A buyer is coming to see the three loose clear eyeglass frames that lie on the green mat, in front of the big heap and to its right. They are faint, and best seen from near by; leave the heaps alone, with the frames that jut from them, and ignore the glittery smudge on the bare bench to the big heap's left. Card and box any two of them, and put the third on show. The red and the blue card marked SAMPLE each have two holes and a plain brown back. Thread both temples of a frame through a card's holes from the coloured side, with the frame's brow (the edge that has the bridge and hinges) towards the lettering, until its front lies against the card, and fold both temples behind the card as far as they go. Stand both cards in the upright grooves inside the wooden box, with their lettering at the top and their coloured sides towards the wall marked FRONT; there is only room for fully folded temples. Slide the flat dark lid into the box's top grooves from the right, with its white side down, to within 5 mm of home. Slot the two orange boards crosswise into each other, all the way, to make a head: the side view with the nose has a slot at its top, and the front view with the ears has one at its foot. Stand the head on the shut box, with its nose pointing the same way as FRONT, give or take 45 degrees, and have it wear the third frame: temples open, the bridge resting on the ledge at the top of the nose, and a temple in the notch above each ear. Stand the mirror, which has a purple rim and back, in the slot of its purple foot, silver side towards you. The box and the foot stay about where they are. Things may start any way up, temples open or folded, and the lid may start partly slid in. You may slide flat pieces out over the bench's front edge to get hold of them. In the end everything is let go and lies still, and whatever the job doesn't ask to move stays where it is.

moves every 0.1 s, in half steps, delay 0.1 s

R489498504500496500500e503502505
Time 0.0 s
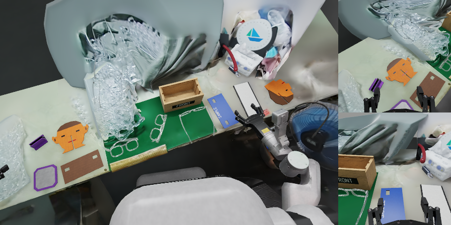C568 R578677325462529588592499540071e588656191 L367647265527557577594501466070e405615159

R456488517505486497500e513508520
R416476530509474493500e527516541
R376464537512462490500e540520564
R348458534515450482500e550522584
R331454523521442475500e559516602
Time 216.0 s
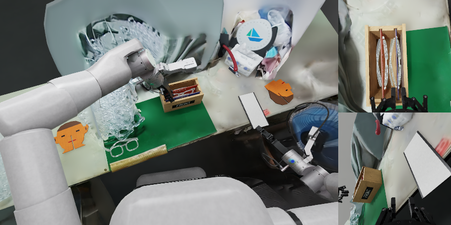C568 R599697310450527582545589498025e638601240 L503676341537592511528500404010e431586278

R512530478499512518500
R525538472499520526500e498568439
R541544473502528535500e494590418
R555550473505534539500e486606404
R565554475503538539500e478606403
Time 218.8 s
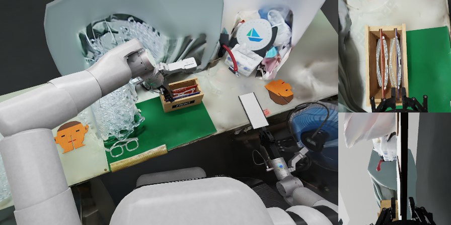C568 R609710316474500596500600500025e625639216 L503676341537592511528500404010e431586278

R494500523e480522476
R503498517
R501500508
R501500504498500500476
R499498504498500500476e494506489
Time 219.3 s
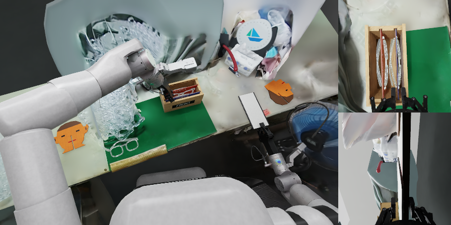C568 R608710319474500596500600500014e622642214 L503676341537592511528500404010e431586278

R502498502500500500486e492506488
hold
hold
hold
R502490498
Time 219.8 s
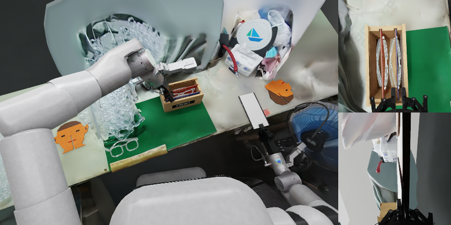C568 R608710319474500596500600500004e622642213 L503676341537592511528500404010e431586278

R503480494
R504472487
R506468479e504476464
R505480485e499486469
R504494490
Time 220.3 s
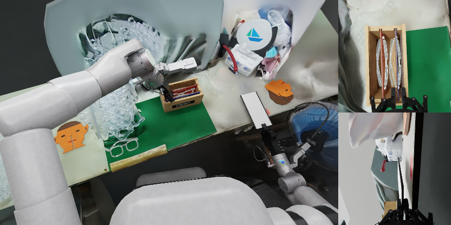C568 R609704317474500596500600500004e623638209 L503676341537592511528500404010e431586278

R499502496
hold
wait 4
R479502494500516500498
R459504491500530500497
R442504484499534504498
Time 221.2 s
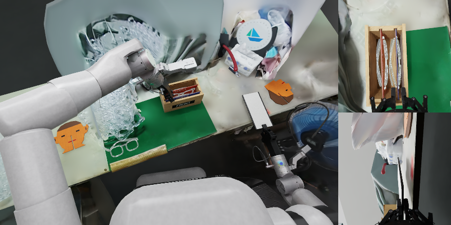C568 R606704316484500599502600500004e619640204 L503676341537592511528500404010e431586278

R444504484499536504497e425544438
R442502486501536504497e413550442
R448502485503538505497
R447502489502534502497
R448502493502530502497
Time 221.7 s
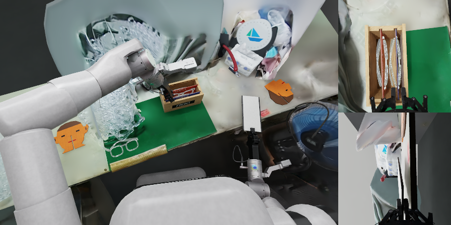C568 R593706312516501599502600499004e603650194 L503676341537592511528500404010e431586278

R462500497501522504497
R470504499501518504497
R476504498502516500497
R474508498502512500497
R480506499500510502497
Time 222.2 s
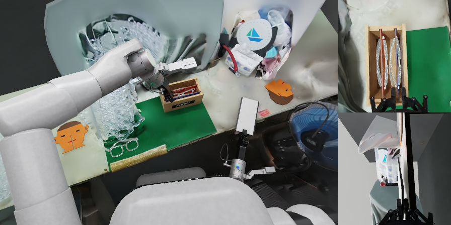C568 R586707311532500595500600500004e590656192 L503676341537592511528500404010e431586278

R486504500500508502497
R492506501
R496512501
R498516502
R497512504
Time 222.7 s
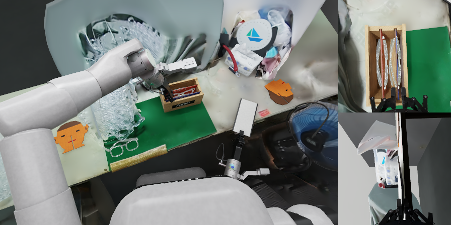C568 R584709310535500594500600500004e586658193 L503676341537592511528500404010e431586278

R499504504500500500517
R500500502500500500517
R500500502500500500514
hold
hold
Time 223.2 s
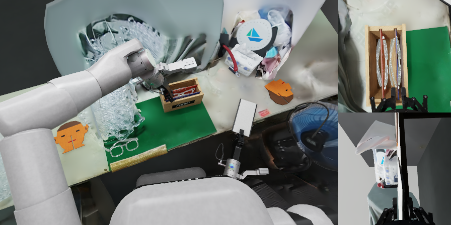C568 R584710311535500594500600500020e586658193 L503676341537592511528500404010e431586278

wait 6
R494500477500494498505
R489500456500490498505
R501504458498478500500
R514502476500466500500
R527498484500462498500
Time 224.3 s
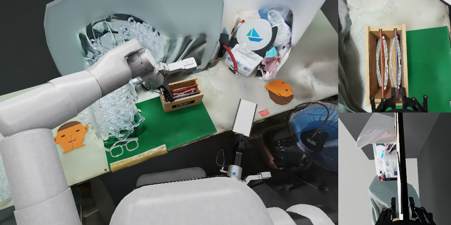C568 R584710305520500598499600501024e593653190 L503676341537592511528500404010e431586278

R529500485499464496500
R527502484499464496500
R527502486498462498500
R526502492498462498500
R523500496499464496500
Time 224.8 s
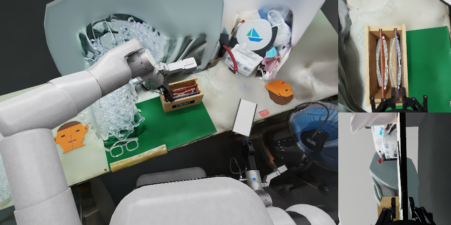C568 R589710302487500599499600500024e610645195 L503676341537592511528500404010e431586278

R520500501501464496500
R519500505500462498500
R519500509500462498500
R518498511500464498500
R511498516500468498500
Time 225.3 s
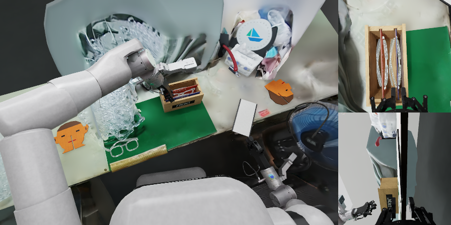C568 R593710302456500590499600499024e620640205 L503676341537592511528500404010e431586278

R506498521500470498500
R495498530502482498500
R487498538e490518512
R483498526e488516498
R492496513
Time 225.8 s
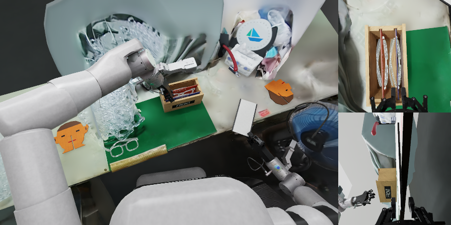C568 R592710308444500583501600500024e622642213 L503676341537592511528500404010e431586278

R495498503500500502476
R496498501500500500476
R496498499500500500487
hold
hold
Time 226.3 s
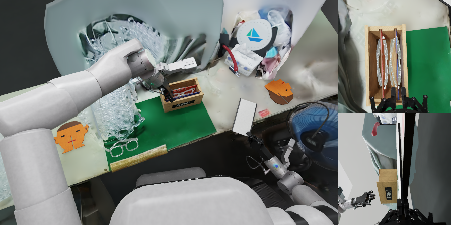C568 R591710309444500583501600500004e622641212 L503676341537592511528500404010e431586278

hold
R503480494
R508460489
R509430485
R507408483
R500440486
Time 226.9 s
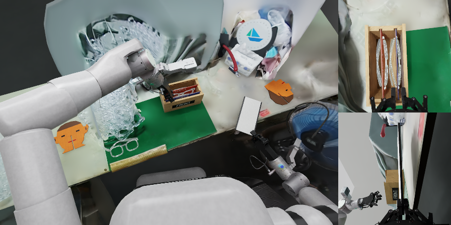C568 R593696308446499584500600501004e626634209 L503676341537592511528500404010e431586278

R498486487e506480491
R499504494
hold
hold
hold
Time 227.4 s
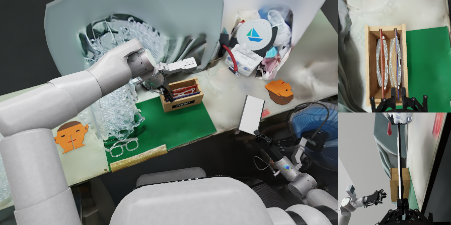C568 R593694306444500583500600500004e628628207 L503676341537592511528500404010e430585278

hold
R493494493503502494497 L489502496500498500540
R488488488506504489497 L477502494500494502540
R483488481506504487497 L469502491500494502529
R483488479506502487497 L471500491502494502511
R483488481504502487497 L471502491502494502500
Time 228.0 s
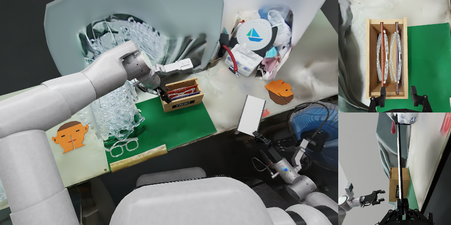C568 R590692304446501584510599505004e628625204 L497676339536592513531501405050e427585276

R485488481504504487497 L473502491500494502500
R483488479506504487497 L471502491
R483488479506504487497 L469502491502494502500
R485488481506504487497 L469502491502494502500
R485488483506502487497 L473502489500494500500
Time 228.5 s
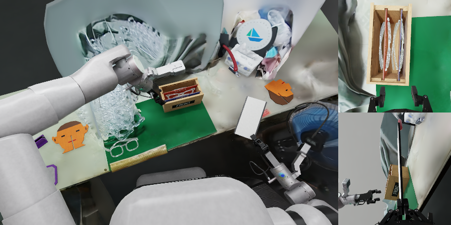C568 R586689299450503586523597510004e628621199 L491677337534593515536502407050e421584273

R485488481504502487497 L473502493500494502500
R485488481504504487497 L471502491502494502500
R485488481506504487498 L471500491502494502500e472504485
R485488481506504487497 L470502489
R485488483506504487497 L475502492500496500500
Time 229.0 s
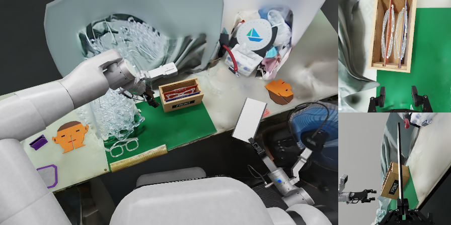C568 R582686295452504588536592515004e626617194 L483677335532593517540503409050e415584269

R485486481506504489497 L473502489500494502500
R485486483506504487497 L471502491502494502500
R485488483506504487497 L471502491502494502500
R487486483506502487497 L471502491500494502500
R487488483504502487497 L473502491500494500500
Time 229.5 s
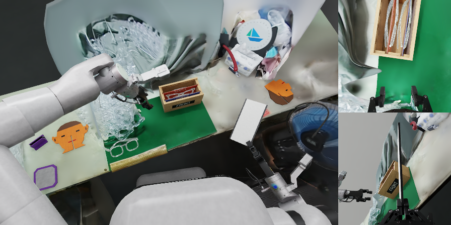C568 R578682291455504589547586519004e624615190 L477678333529594519545504411050e410584266

R486488485504504487497e482492473 L471502491502494500500
R486488485506504487497e481496470 L471502489502494502500
R492486486508504487498 L471502489500494502500
R490488486506504487497 L471502491500494502500
R488490488504504487498 L471502493500494502500
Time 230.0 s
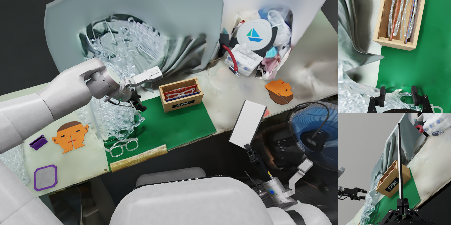C568 R575679288458505591559578523004e622612185 L469678331527594521549505413050e406584262

R488490488506502487497 L473500491500494502500
R490488490506502487497 L471502491502494502500
R490490490506502487497e481496478 L471502489502494502500
R488488490506502487497e480496476 L471502489
R495488493506504487497 L473500491500494500500
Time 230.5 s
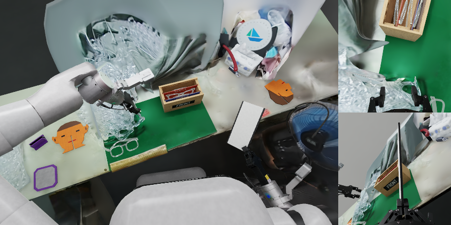C568 R572677285460505592568568526004e619611182 L463678329524594523553507416050e402584258

R493488495506502487498 L471502491502494500500e479510480
R493488495506502487498 L471502489502494502500
R493488495506502487497 L474504487500494502500
R493488495506500487497 L473502489500494502500
R493490495506500487497e476500477 L473502491500494502500
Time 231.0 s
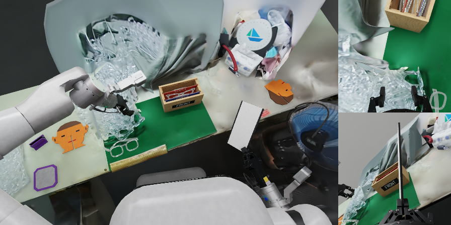C568 R570674284461504592576557530004e616610179 L456679326522594525558508419050e397585253

R496490497506502487497e472502475 L473502491502494500500
R500490500506504487498 L471502489502494500500e480512476
R498488500509502485498 L470502487502494500500
R496488499509500485498 L474502487500494500500
R498490500506500487498 L475504490500494502500
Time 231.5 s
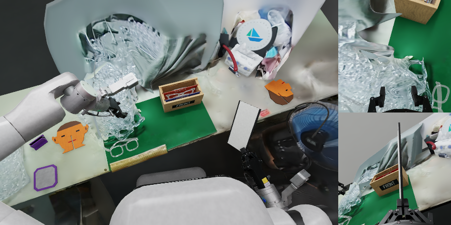C568 R568671284462503592583545533004e611609174 L449679324520594527562509422050e393587247

R500488502506500487497e475502479 L473502489502492502500
R499488504507500485498e469504478 L474502487502492500500
R501488504507502485497 L472504485500494500500
R501488504508500487497 L472504487502494502500
R499490504506500487497 L474502487502494500500
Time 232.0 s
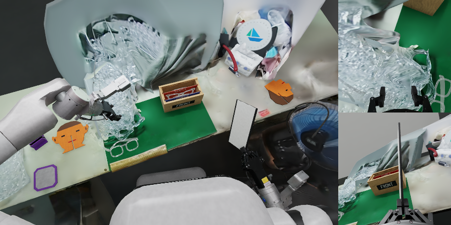C568 R568668284461502592588532536004e606610171 L442680321517594529566511426050e390588242

R501492506507500485497e474508485 L476502486502492500500
R501490508506500487497e471510483 L474502485500492500500
R504488511508500487497 L474504483500494500500
R502486511509498485497 L474502485502494500500
R503488509509500485497 L476502486502492500500
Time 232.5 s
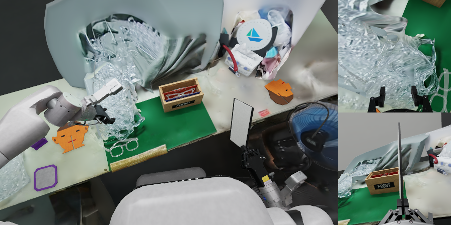C568 R568666285460502592590518539004e602611168 L436681318515594531571512430050e387590235

R502490511506500487497e472514487 L476502486502492500500e487520471
R504490513506498487497e470518487 L474504483502492500500e487522467
R505488515509498485497 L476506484502492498500
R506488513509498485497 L476506484500492498500
R504488513508498487497 L476504484500492500500
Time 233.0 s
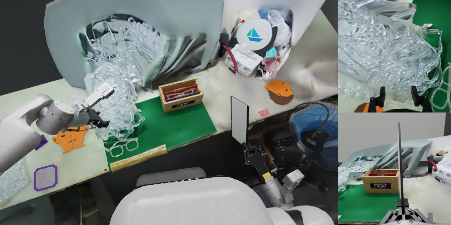C568 R568664288458502591591504542004e597614166 L429681314513593534575513436050e384594227

R504490513506498487497e479518494 L476502484502492500500
R504492515507498485497e473522493 L477504482502492500500
R507490516509500485497 L475504481502492498500
R505490515508498487497 L477504482502492498500
R505490515508498487497 L478504484502492498500
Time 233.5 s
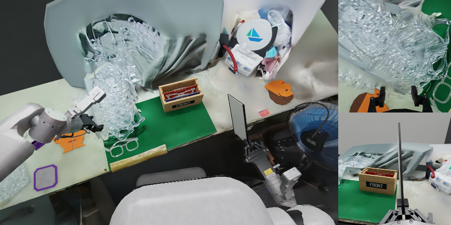C568 R569663291457502590589490543004e594618166 L423682310511592536580513441050e382597220

R505492515509498485497e486524502 L478504484502492500500
R505492517509496485497e484528501 L477504482502492500500
R507492517508498487497 L477504480502492498500
R507494516508498487497 L477504480502492498500
R507496516508498487497 L479504482502492498500
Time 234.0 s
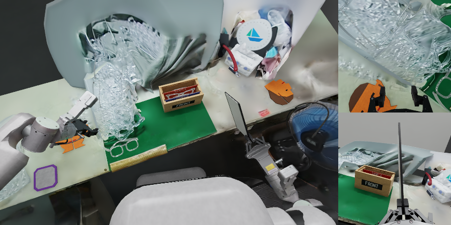C568 R570661294454502589586476545004e593622167 L417683306509592539584514447050e381601211

R507496516508498487497 L481504480502492498500
R505496517509496485497 L479504478502492498500
R505496517509496485497e496526510 L479504478502492498500
R507496517510496488497e496526510 L479504480502490498500
R509496516510498488497 L481504480502492498500
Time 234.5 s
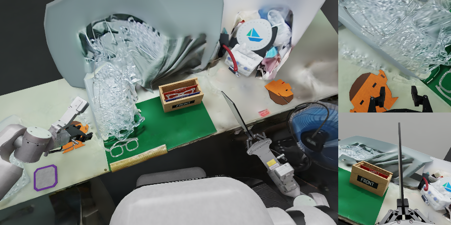C568 R571661297451501587581462546004e593627169 L412684301507591542588514454050e382605202

R507498516508498487497 L481504480502492498500
R507498517508496487497 L481504478503490496500
R507498517510496488497 L479504478502490498500
R507498519511496486497 L479504478502492498500
R507498517508496487497 L483504479502492498500e510500467
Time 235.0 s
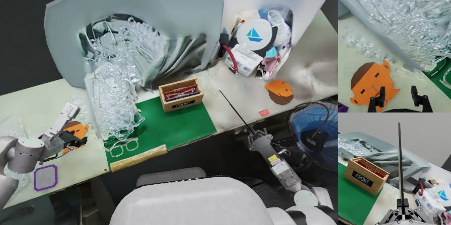C568 R573661301449501586574450545004e594632172 L407685296505590544591515461050e384609193

R507498517508496487497 L483504479503490496500e510498467
R507502517510496488497 L482508475502492498500
R507502519510496488497 L480508474502492498500
R509502520510496488497 L482506475503490496500
R507498517510496488497 L483504479503490496500
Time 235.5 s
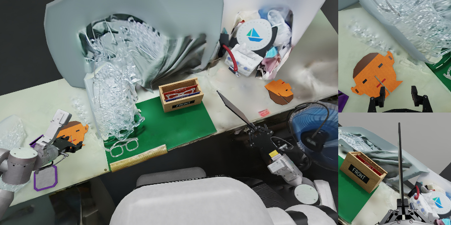C568 R574662305446501584566438543004e596637176 L402686291503588547594514469050e387611184

R509502520510496488497 L483506479505492497500
R509502520510496488497 L483504479504492499500
R511502520510496488497 L482506475502490498500e513488472
R509502520510496488497 L482504477502490498500e513484474
R509502520510496488497 L482508475500492498500
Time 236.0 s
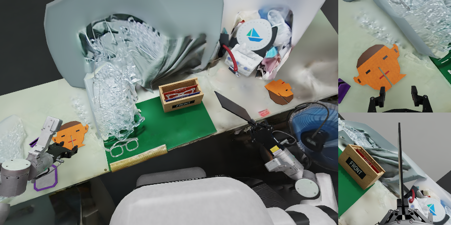C568 R576663308442501582556428540004e598641181 L398687286501586550596513477050e391612176

R509504520510494490497 L482508477503492496500
R511504520512494488497 L482506477505490497500
R510506522512496488497 L480506474502490498500
R510504522510496488497 L482506475502490498500e514480478
R509504520510496490497e516512527 L484504477502492498500e511474482
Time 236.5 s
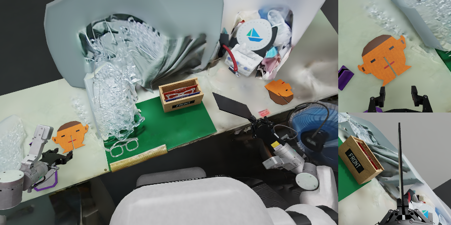C568 R578665313439500579546419536004e600646187 L393688280499585553598511485050e395610170

R509504520510496490497 L480508472500492498500
R509508520510494490497 L482508475503490496500
R510506522512494488497 L480506476502490498500
R510508524512494488497 L480508474502490498500e511474486
R510504522510496490497 L482506477502492498500e508466489
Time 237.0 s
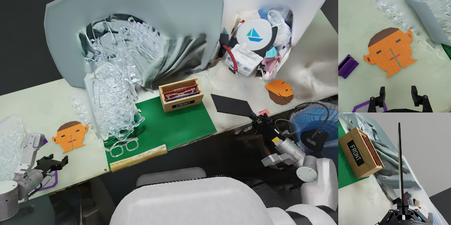C568 R579668317434500576535412531004e602650193 L389689275496583556599509493050e398607165

R510504522510496490497e515508529 L479510472500492498500
R511504520510496490497e520504528 L480508474502490498500
R507506517508494491497 L482506477502490498500
R507504517508494491497 L484506477500494498500
R507504517509496493497 L485506479500494500500
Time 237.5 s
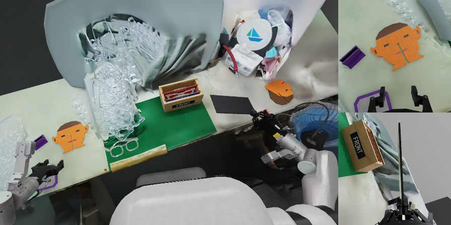C568 R581670320431501572526407526004e605652199 L385690270494581558600507500050e400599163

R507502516509498493497 L485508479500494500500
R508500514507500495497e522490512 L491506484
R506498511505498497497e530482511 L491506484498496500500
R503508507501496494497 L490504488500494498500
R505506507503498494497 L490504486
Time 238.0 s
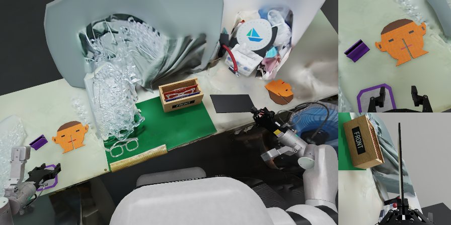C568 R583671323430501571520404521004e608652203 L383691267492581558600506504050e399592165

R505502509505498495497e520490512 L490504488500496500500
R505500509505498497497e529482511 L490504488
R503506507503496496497 L490502490500496500500
R505506507503498496497 L492502490
R505502509505500497497e525482510 L492504488500496500500
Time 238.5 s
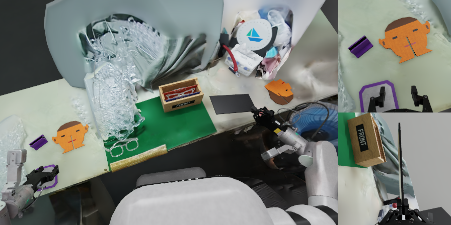C568 R583672324428501570516403519004e611651206 L381691265491581558600506507050e399588166

R505500509505498497497e533474510 L492504488
R501508504501496494497 L490504488500496500500
R503506507503498494497 L490502490
R503502509505498497497e524480512 L492504488500496500500
R505500509505498497497e534470514 L492504488
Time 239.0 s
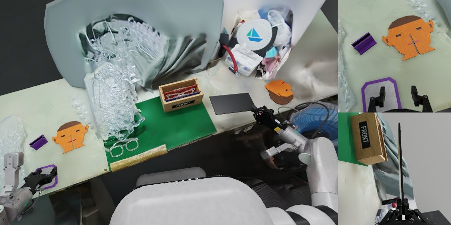C568 R584672326428499569514402514004e615648208 L379691263490580559599505510050e399584168

R504508503499498494497 L493502491
R502504500 L495500495
hold
hold
hold
